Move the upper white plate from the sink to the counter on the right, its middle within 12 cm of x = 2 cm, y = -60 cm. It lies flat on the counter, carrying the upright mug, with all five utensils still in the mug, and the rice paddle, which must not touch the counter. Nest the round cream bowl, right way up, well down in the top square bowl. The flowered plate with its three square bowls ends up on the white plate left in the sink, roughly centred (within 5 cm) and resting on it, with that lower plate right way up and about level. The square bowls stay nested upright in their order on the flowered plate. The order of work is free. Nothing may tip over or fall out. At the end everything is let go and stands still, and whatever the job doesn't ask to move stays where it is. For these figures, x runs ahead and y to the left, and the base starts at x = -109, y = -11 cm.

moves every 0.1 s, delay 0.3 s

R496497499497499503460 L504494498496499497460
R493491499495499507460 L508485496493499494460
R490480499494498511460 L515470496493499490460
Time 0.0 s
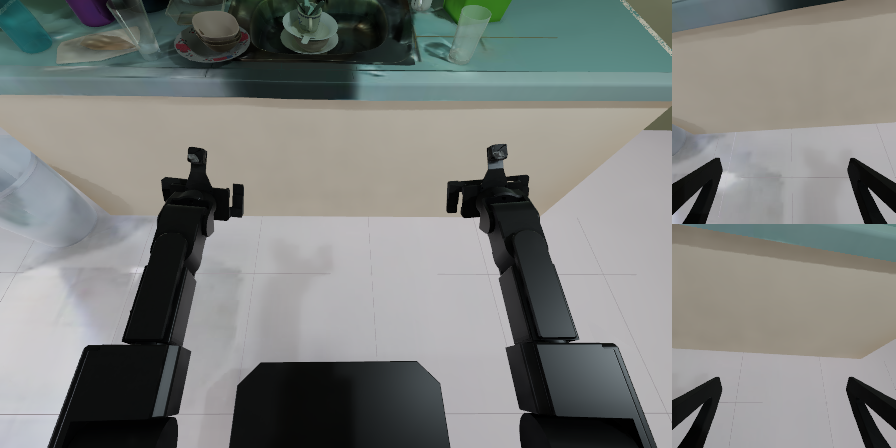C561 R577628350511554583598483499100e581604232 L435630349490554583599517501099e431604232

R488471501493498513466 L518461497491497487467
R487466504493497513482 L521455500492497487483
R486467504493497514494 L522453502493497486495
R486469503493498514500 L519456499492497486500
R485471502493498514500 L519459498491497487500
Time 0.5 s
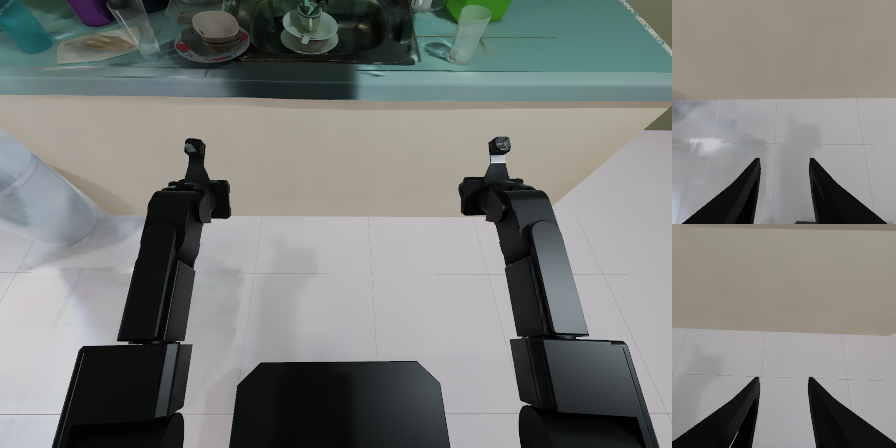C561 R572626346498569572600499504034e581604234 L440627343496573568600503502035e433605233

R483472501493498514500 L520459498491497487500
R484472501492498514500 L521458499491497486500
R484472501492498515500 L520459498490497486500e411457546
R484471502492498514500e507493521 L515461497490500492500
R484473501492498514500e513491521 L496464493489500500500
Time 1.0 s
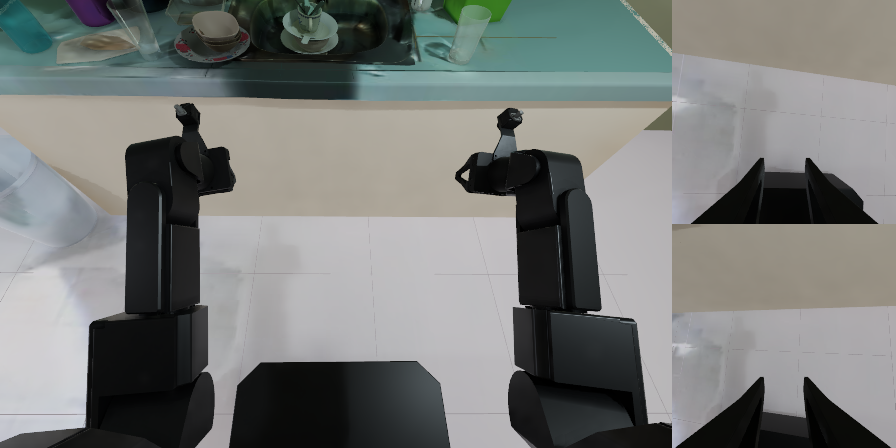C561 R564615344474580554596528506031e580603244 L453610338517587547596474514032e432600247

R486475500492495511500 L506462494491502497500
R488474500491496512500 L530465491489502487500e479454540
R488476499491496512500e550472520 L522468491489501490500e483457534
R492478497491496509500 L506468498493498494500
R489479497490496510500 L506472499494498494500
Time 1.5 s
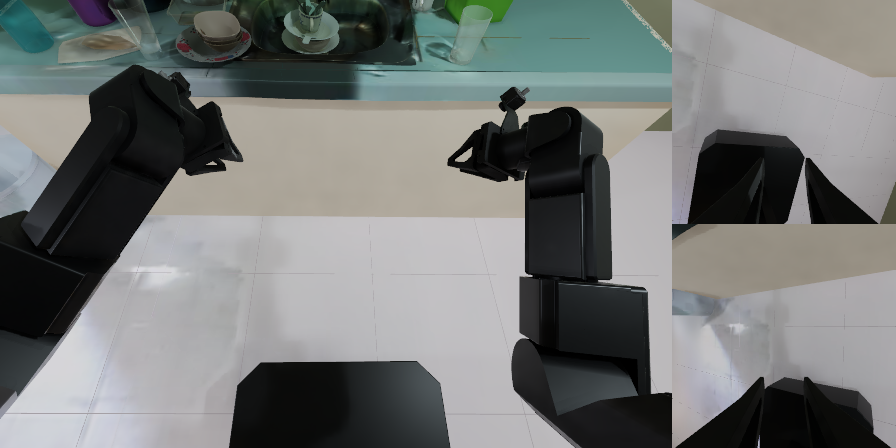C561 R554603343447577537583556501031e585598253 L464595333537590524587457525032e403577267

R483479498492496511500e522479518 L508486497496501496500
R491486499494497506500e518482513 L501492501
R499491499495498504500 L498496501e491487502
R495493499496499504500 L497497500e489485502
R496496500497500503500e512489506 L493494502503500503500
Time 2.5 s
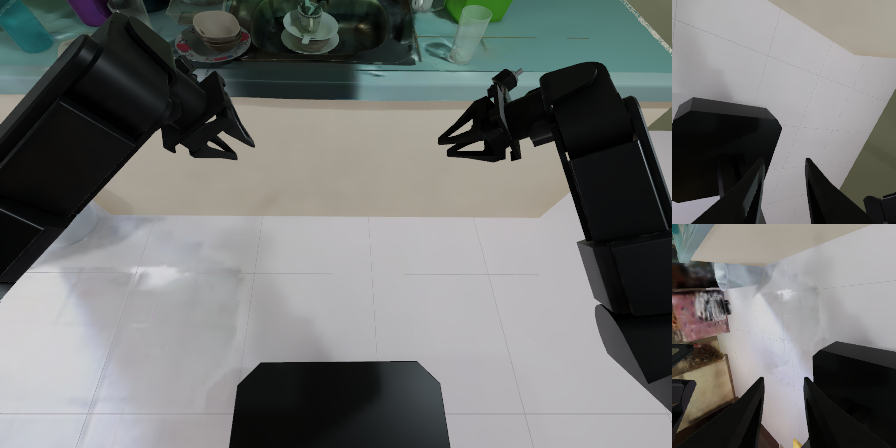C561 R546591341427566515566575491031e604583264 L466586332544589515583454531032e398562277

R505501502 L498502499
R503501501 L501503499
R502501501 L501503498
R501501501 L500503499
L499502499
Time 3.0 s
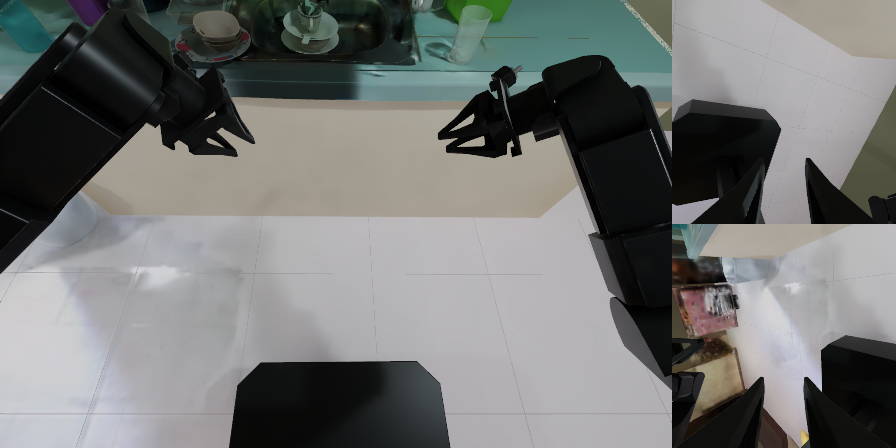C561 R545589340424564512563577490031e607581265 L466585333544588517583453531032e396560278

L499502499
hold
hold
B505501500
B510501500
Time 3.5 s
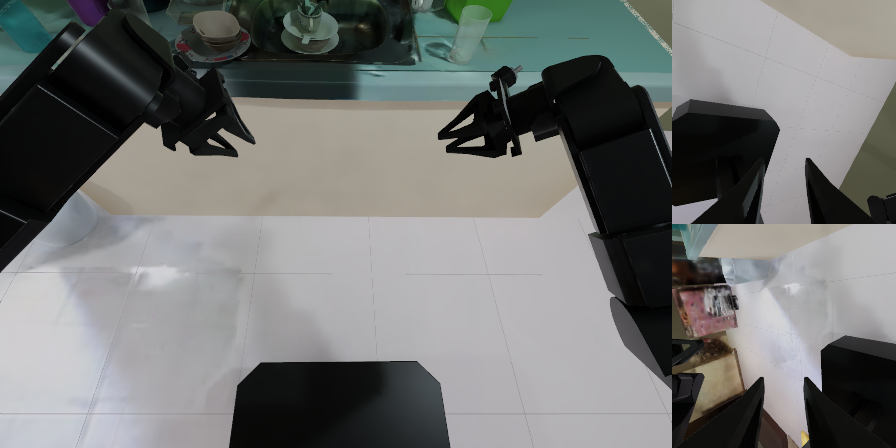C561 R545589340424564512563577490031e607580265 L466585332544588517582453531032e396559278

B515502500
B519503500
B520504500
B520505500
B520505500
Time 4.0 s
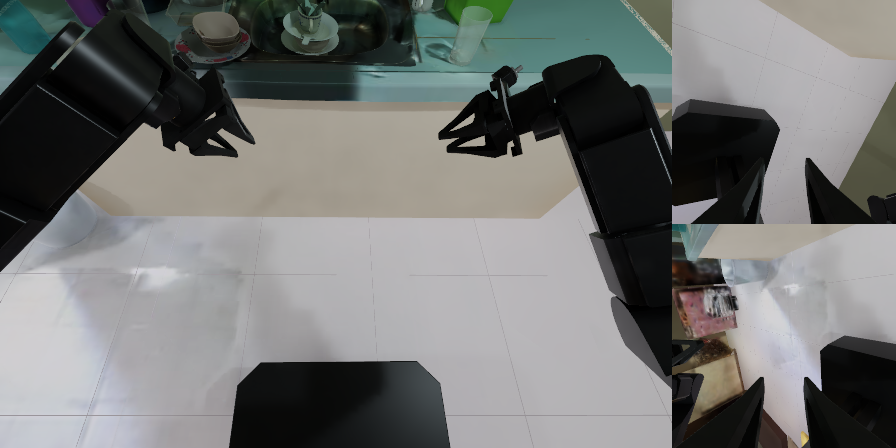C560 R543590342424564512563577490031e605581267 L464585333544588517582453532032e394560278

B520505500
B520505500
B520505500
B520505500
B520505500
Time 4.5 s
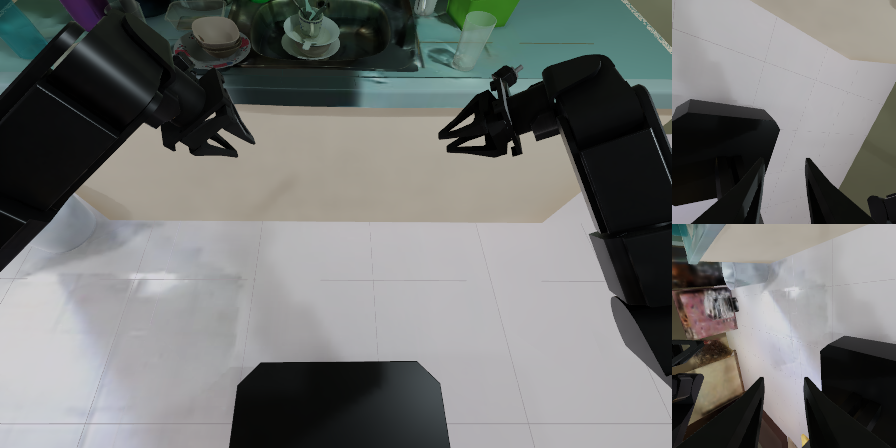C560 R541590342424564512563577490031e603581267 L462585334544588517582453532032e392560278

B520505500
B520505500
B521505500
B521504500
B521504500
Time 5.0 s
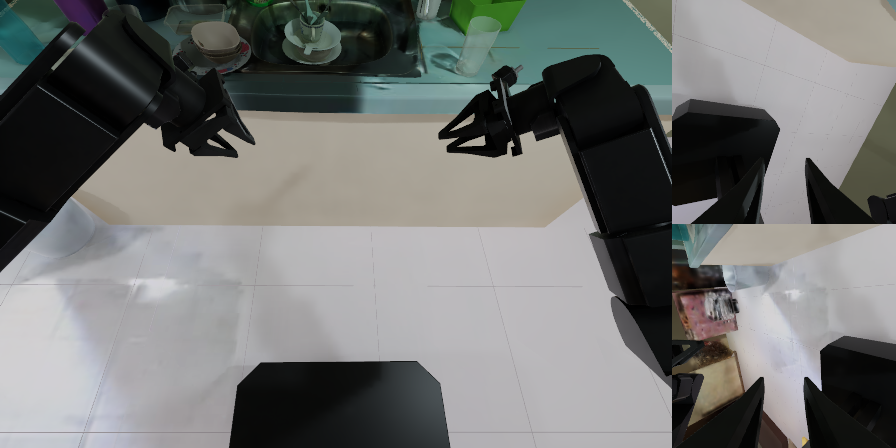C561 R546592341424564512563577490031e608583266 L467587332544588517582453532032e397562277

B520504500
B520505500
B520505500
B520505500
B520505500
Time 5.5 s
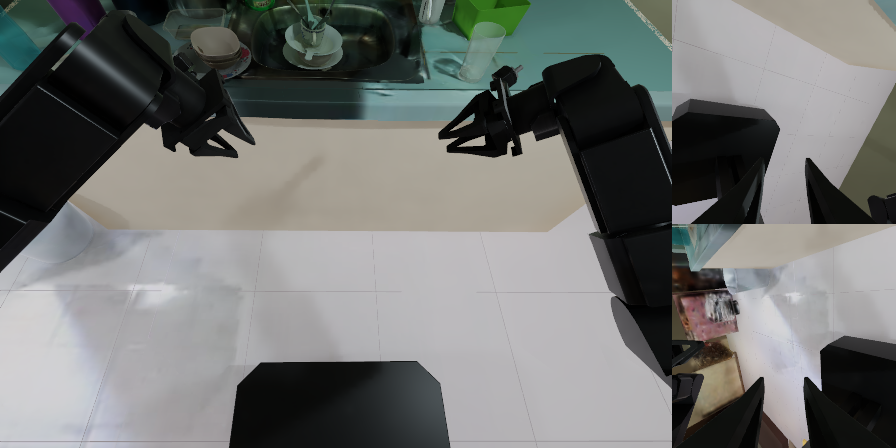C560 R546591343424564512563577490031e607582267 L467587334544588517582453531032e396561280

B520505500
B520505500
B520505500
B520505500
B521505500
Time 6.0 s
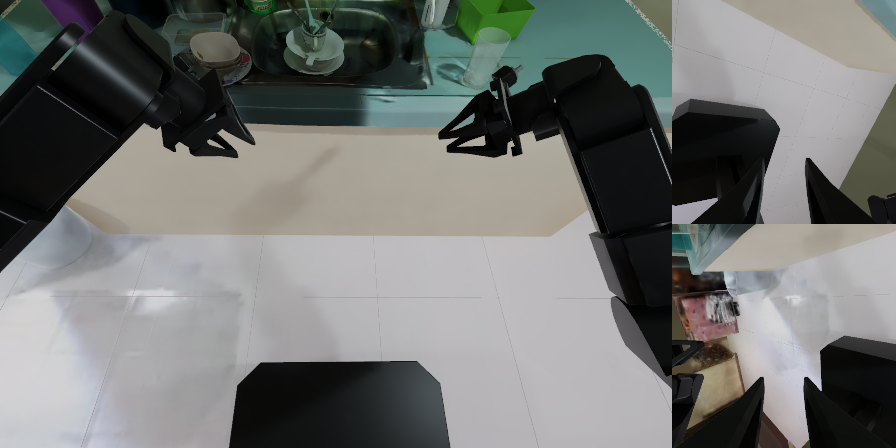C561 R545593340424564513563577489031e606584264 L466588332544588516583453531032e395563278

B521505500
B521505500
B520505500
B520505500
B520505500
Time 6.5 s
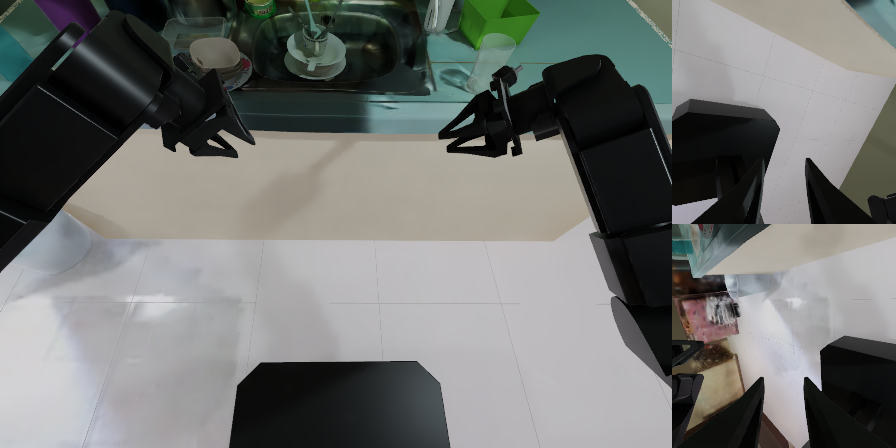C561 R545592342424564512563577490031e607582267 L466587334544588517582453531032e396561279

B520505500
B520505500
B520504500
B520504500
B520504500
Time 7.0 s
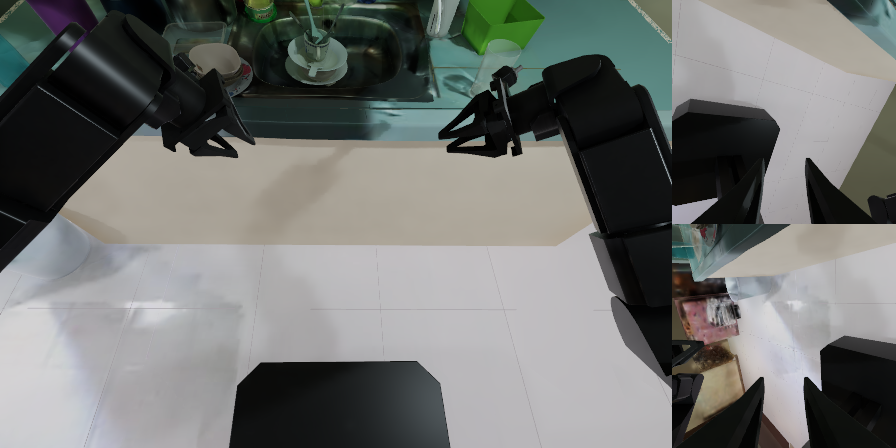C560 R543590344424564512563577490031e605581269 L464585335544588517582453532032e394560280

B520505500
B520505500
B521505500
B521505500
B521505500
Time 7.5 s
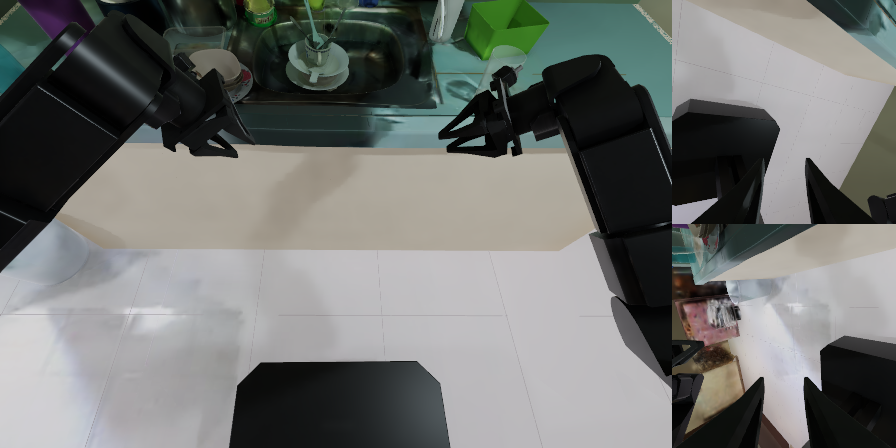C561 R544590340424564512563577490031e606581265 L465585332544588517582453531032e395560277

B520505500
B520505500
B520505500
B520505500
B520505500
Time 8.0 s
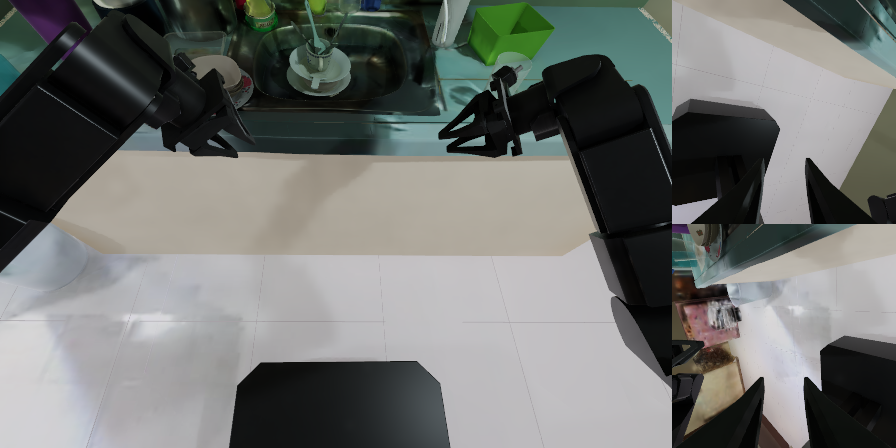C561 R545590340424564513563577489031e606581265 L466586332544588517582453531032e395560277

B520505500
B520505500
B520505500
B520505500
B520505500
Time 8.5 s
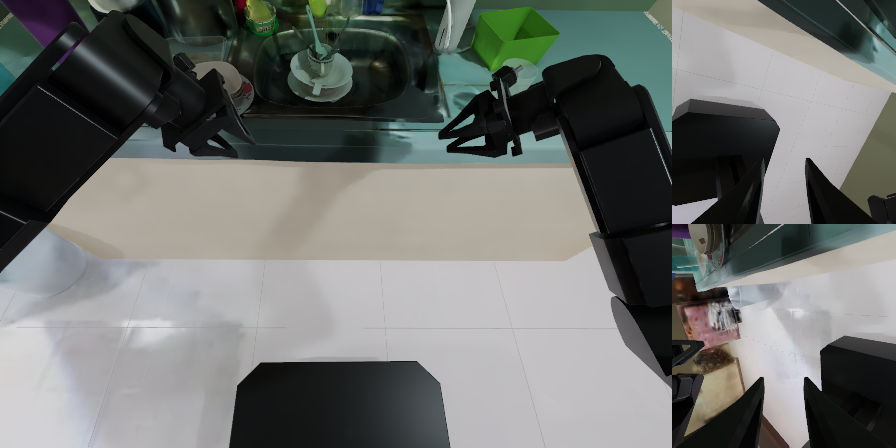C560 R547593340424564512563577490031e608584264 L468588331544588517582453531032e397563277

B520505500
B521505500
B521504500
B521504500
B520504500
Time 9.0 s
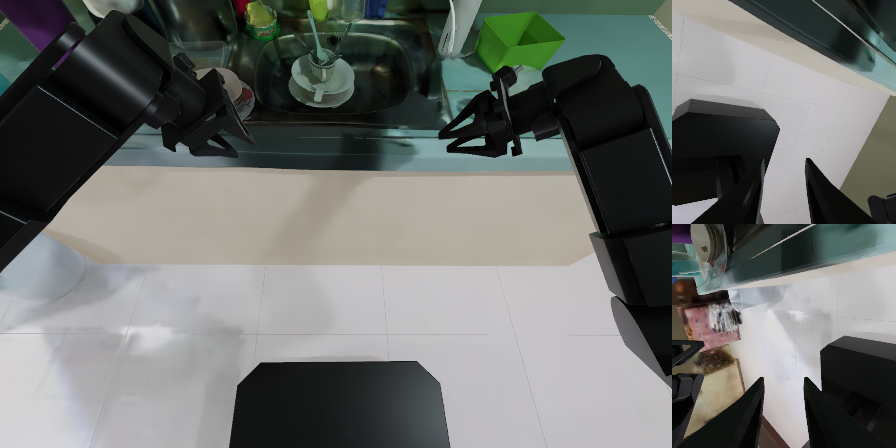C561 R547591342424564512563577490031e609582267 L468587333544588517582453532032e398561278

B520505500
B520505500
B520505500
B520505500
B520505500
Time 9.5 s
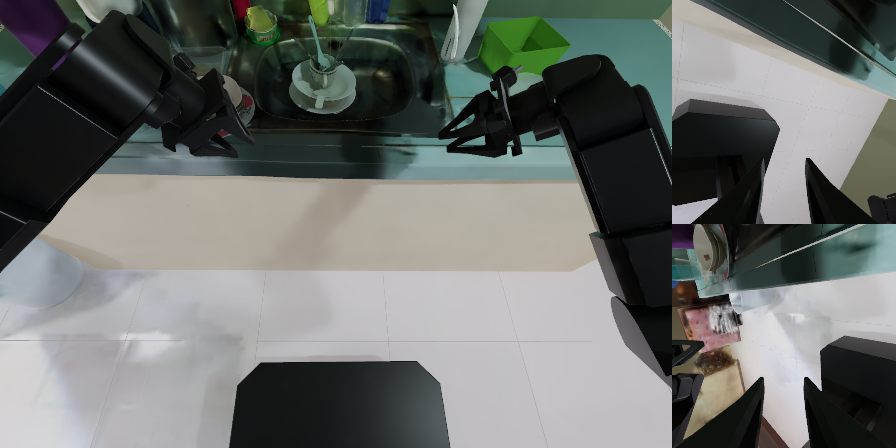C560 R544589341424564513563577489031e606580265 L465585333544588516583453531032e395559279

B520505500
B520505500
B520505500
B520505500
B521505500
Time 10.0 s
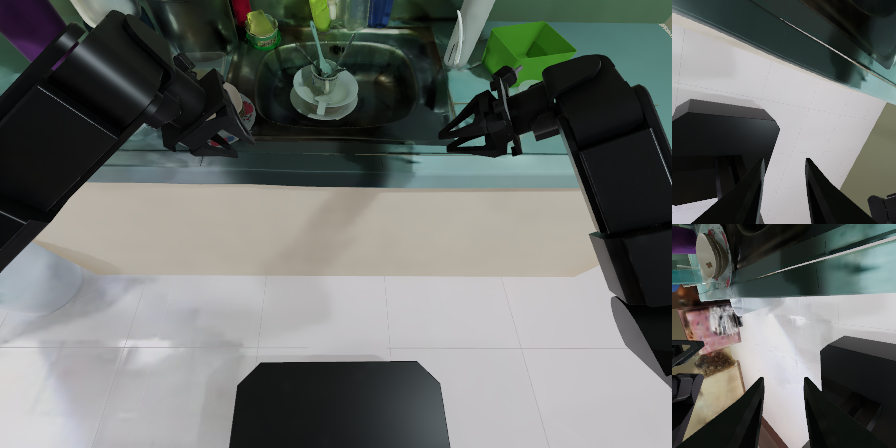C561 R546590341424564512563577490031e607581265 L467585332544588517582453531032e396560277

B521505500
B521505500
B521505500
B520505500
B520505500
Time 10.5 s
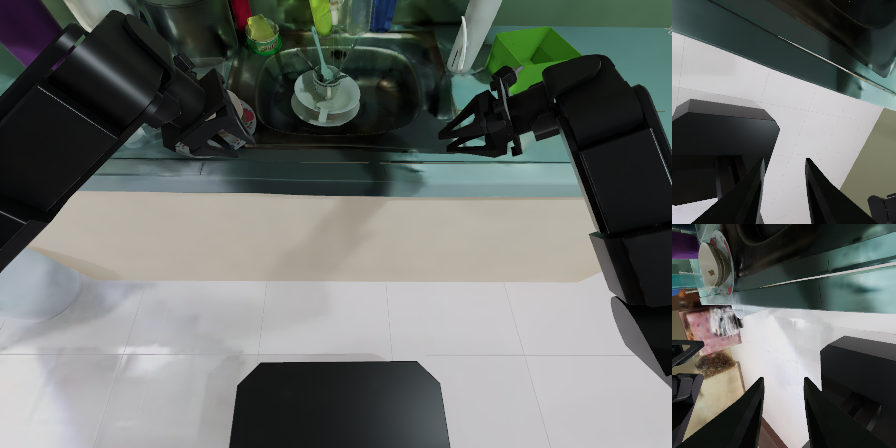C561 R546591340424564513563577489031e607582264 L467587332544588517583453531032e396561277

B520505500
B520504500
B520504500
B520504500
B520505500
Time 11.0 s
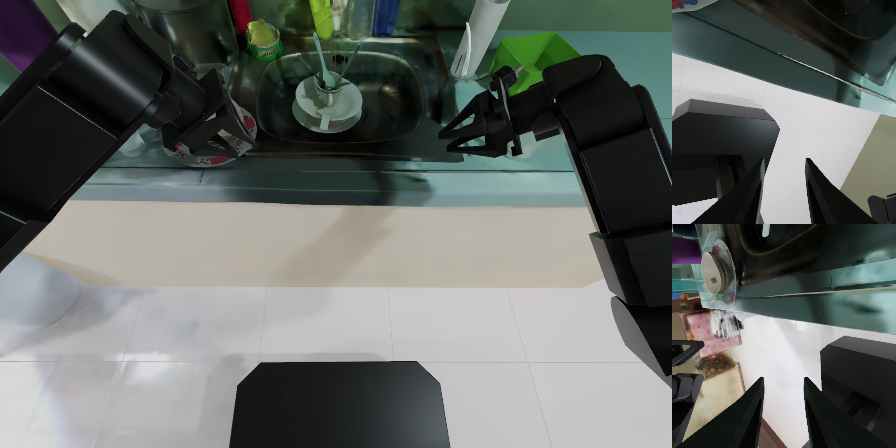C561 R542592342424564512563577490031e605583267 L463588333544588517582453532032e393562277

B520505500
B520505500
B520505500
B520505500
B520505500
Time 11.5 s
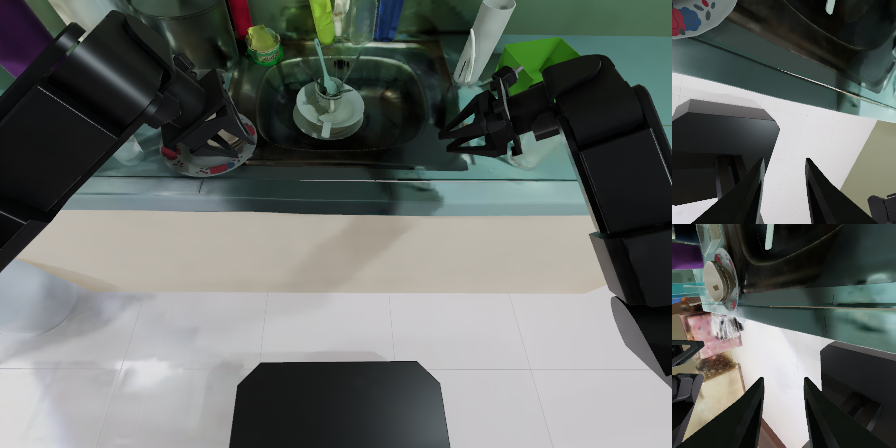C561 R545593339424564512563577490031e607584264 L466589331544588517582453532032e396563276

B520505500
B521505500
B521505500
B521505500
B520505500
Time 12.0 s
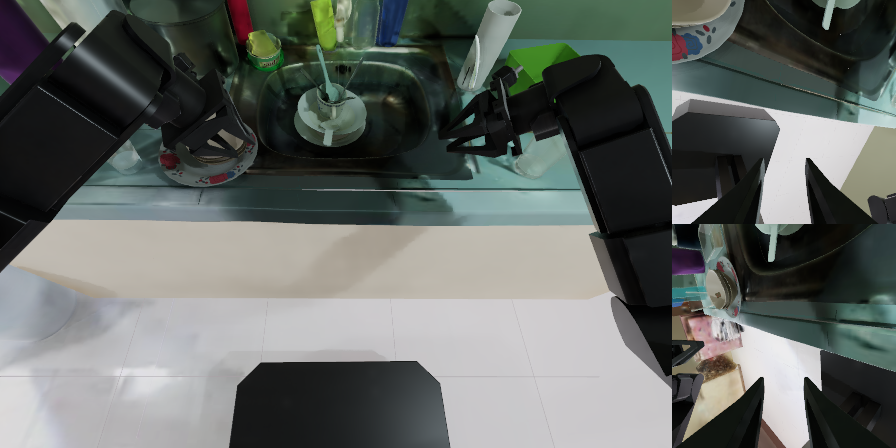C561 R546592341424564512563577490031e608583266 L467588332544588517582453532032e397562277

B520505500
B520505500
B520505500
B520505500
B520505500
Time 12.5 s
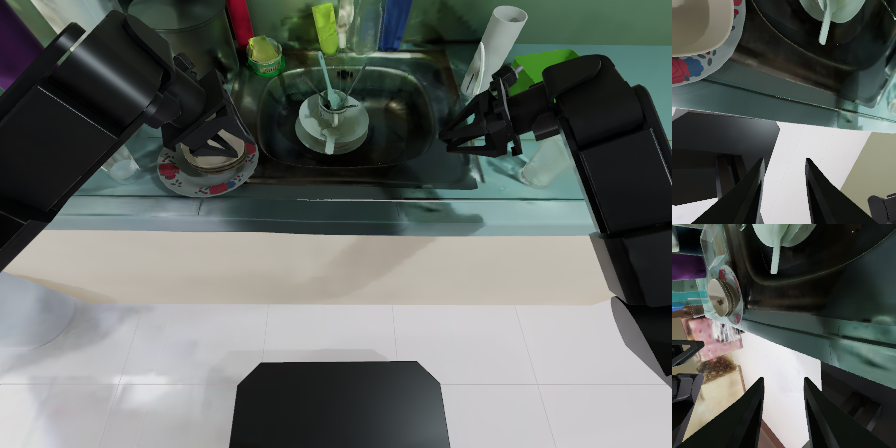C561 R541594342424564512563577490031e603585267 L462590333544588517582453531032e391564278

B520505500
B520504500
B520504500
B520504500
B520505500
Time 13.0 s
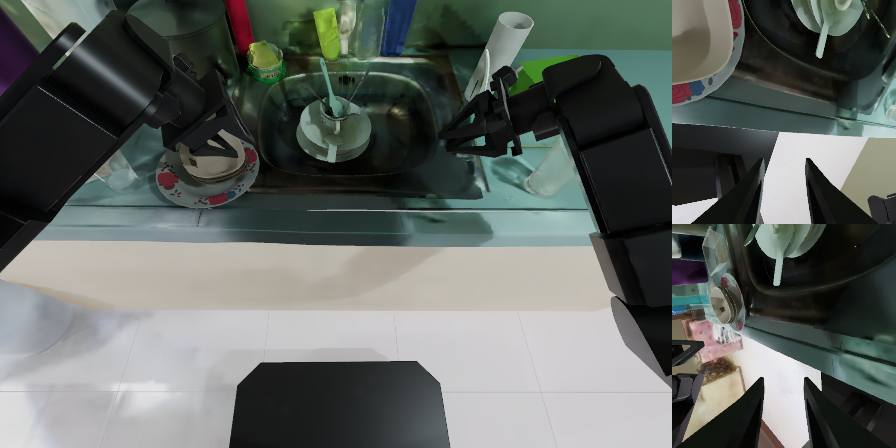C561 R546591342424564512563577490031e608582267 L467586332544588517582453532032e397561277

B520505500
B521505500
B521505500
B521505500
B520505500
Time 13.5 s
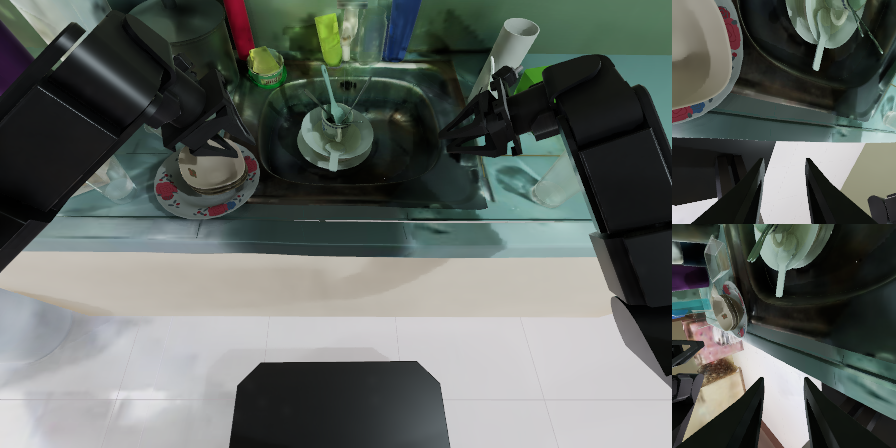C561 R546591337424564512563577490031e608582262 L467587328544588517582453531032e397561274

B520505500
B520505500
B520505500
B520505500
B520505500
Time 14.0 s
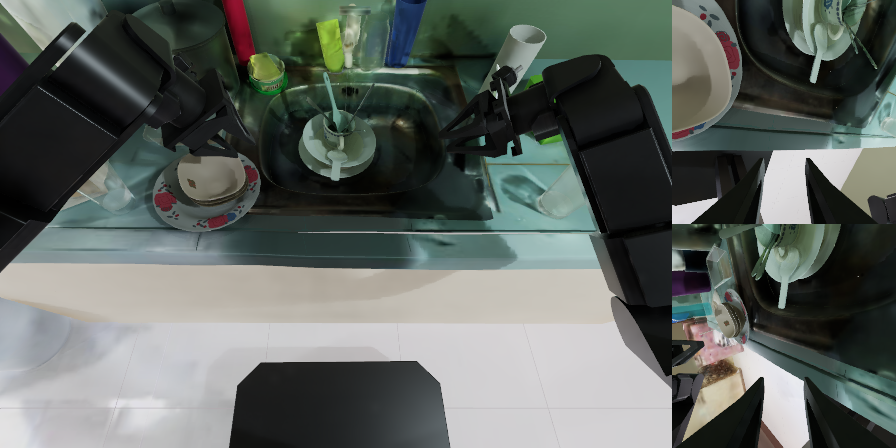C561 R549591340424564513563577489031e611582265 L470587332544588516583453531032e400561278

B520505500
B520505500
B520505500
B521505500
B521505500
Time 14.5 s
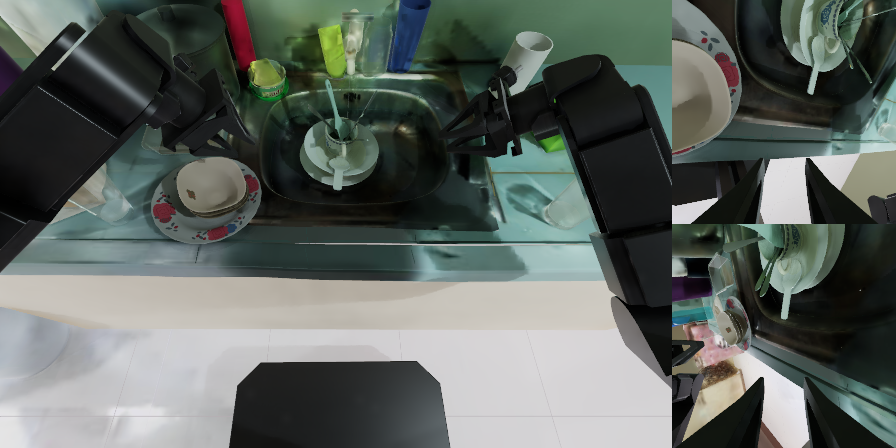C560 R544590341424564513563577489031e606581266 L465585333544588517582453531032e395560278

B521504500
B520504500
B520504500
B520505500
B520505500
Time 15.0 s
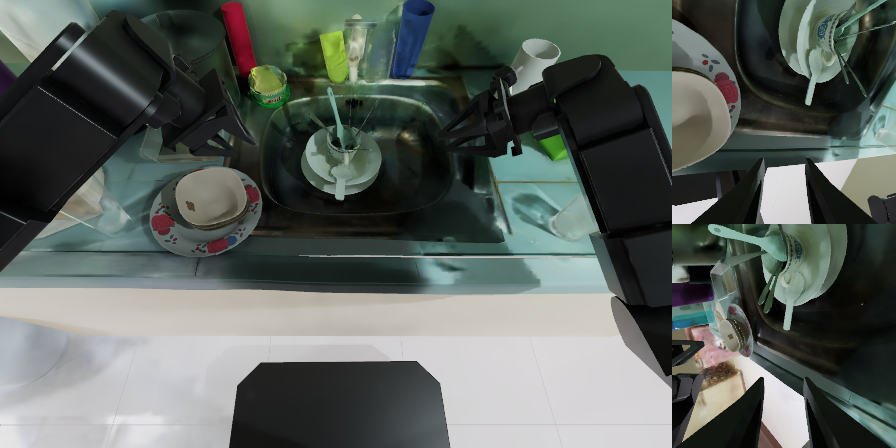C560 R545594342424564512563577490031e607585267 L466590333544588517582453532032e396564277

B520505500
B520505500
B520505500
B520505500
B520505500
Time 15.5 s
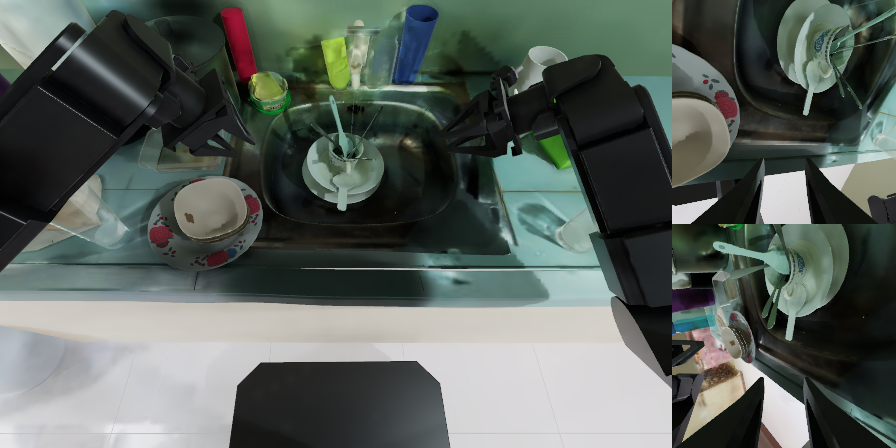C561 R544590340424564512563577490031e607581266 L465586331544588517582453532032e395560276

B520505500
B520505500
B521505500
B521505500
B521505500
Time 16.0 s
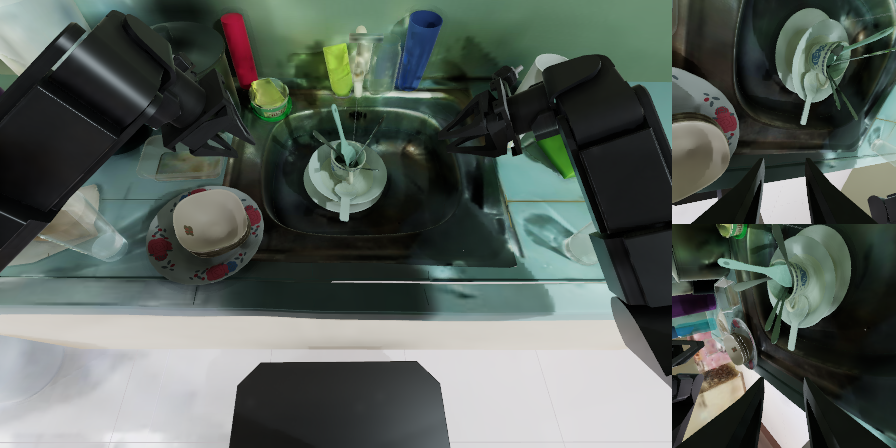C561 R546595339424564512563577490031e608586264 L467591330544588517582453532032e397565275

B520505500
B520505500
B515504500
B510503500
B506502500
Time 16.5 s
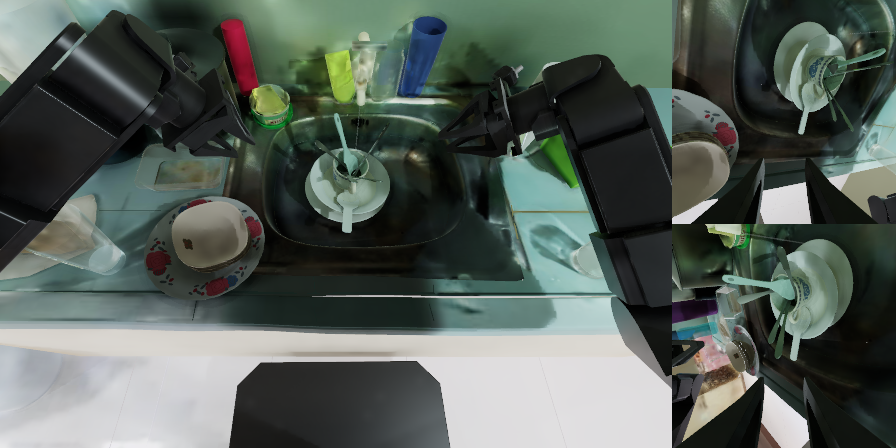C561 R548590340424564512563577490031e609581264 L469586331544588517582453531032e398560276

hold
hold
hold
hold
R500508501500500503500
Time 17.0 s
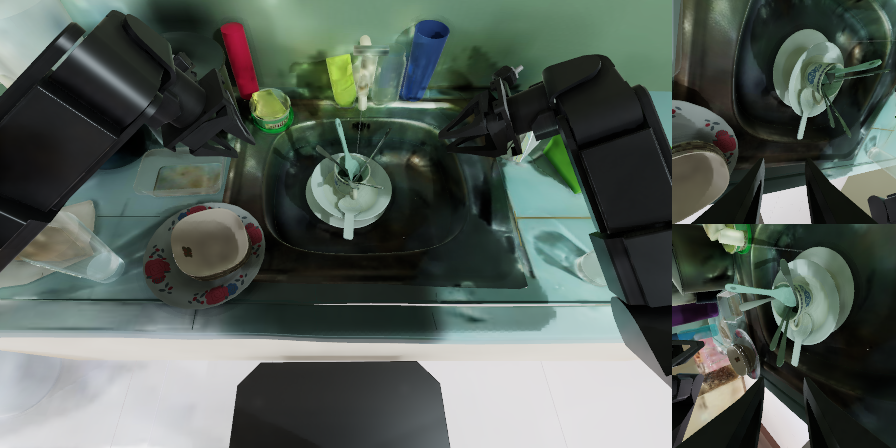C561 R547591340424564513563577489031e608582264 L468586332544588516583453531032e397561277

R499516502501500505500
R499527502499501507500e503504490
R497535500498500509500e503504490
R501540500498500506500
R505541501497502507500
R500539501498501508500
R497537502499501509500e495506497
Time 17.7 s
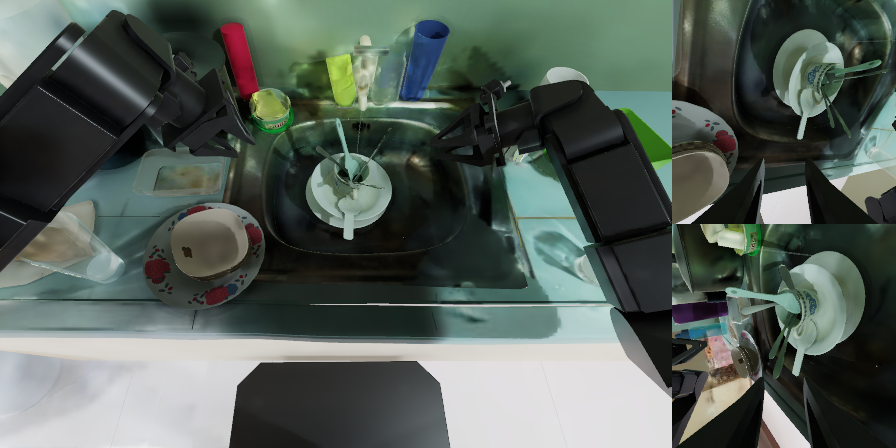C561 R546600342418555515555583494031e608584261 L468586332544588516583453531032e397561277

R496536502498501510500e495504500
R500539500497500506500
R501527501497501504500
R493522500498501504500
R489518500500500505500
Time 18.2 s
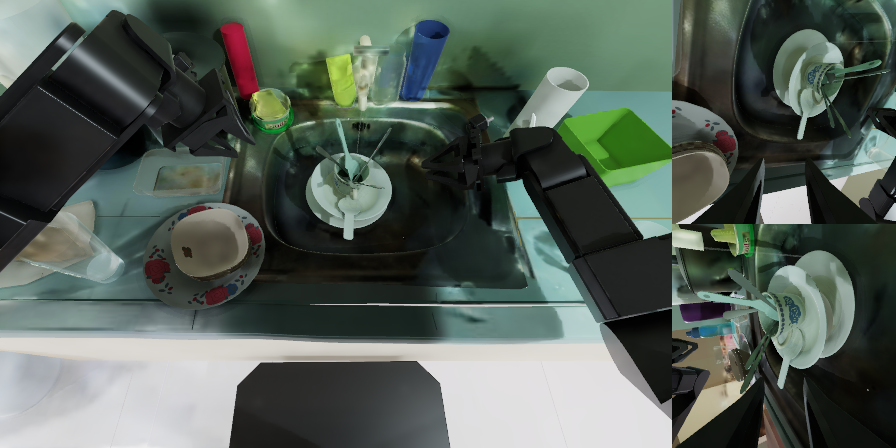C561 R546614343412544515544590496031e606586259 L468586332544588516583453531032e397561277

R489520500498500504500e493502506
R491517499498501503500e496500506
R494514499
R494506502
R492505502
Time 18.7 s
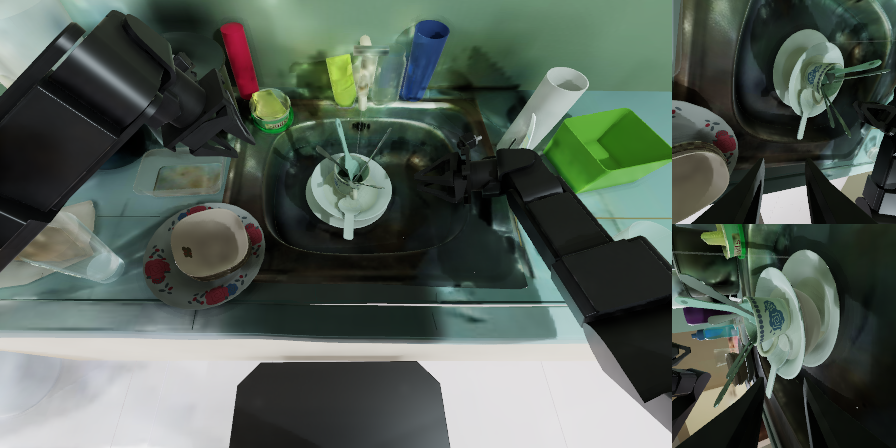C561 R543624344409539516539592494031e602588260 L468586332544588516583453531032e397561277

R489504502
R488505501
R490505502
R493503502e498498506
R495501501e500497505
